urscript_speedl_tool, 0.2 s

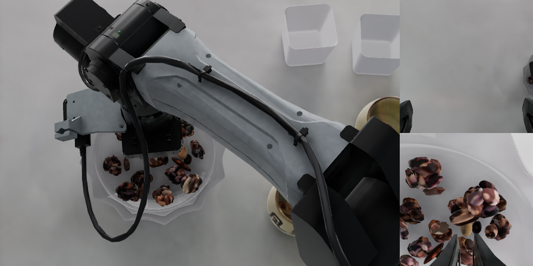R -58 730 246, 0 100 0, -11 0 99, 15. L -315 466 213, 0 89 46, 100 1 0, 98. Camera 772, 0 95 32, 100 0 0

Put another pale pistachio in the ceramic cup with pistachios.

speedl(in_tool([0.005, 0.005, 0.015, 0.00, 0.00, 0.00]), a=5) # right
rq_move(217) # right
speedl(in_tool([0.000, 0.000, 0.000, 0.00, 0.00, 0.00]), a=5) # left
rq_move(0) # left
